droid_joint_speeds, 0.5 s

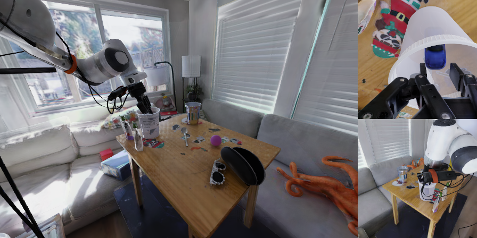R joints 2 -4 22 -119 -21 122 78, 547 175 113, 26 -23 -94, 68 73 1, 38. Camera 200 -388 357, 64 66 -38, 71 -70 -3

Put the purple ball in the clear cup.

[-0.04, -0.02, -0.08, 0.34, 0.13, -0.34, -0.35, 0.21]
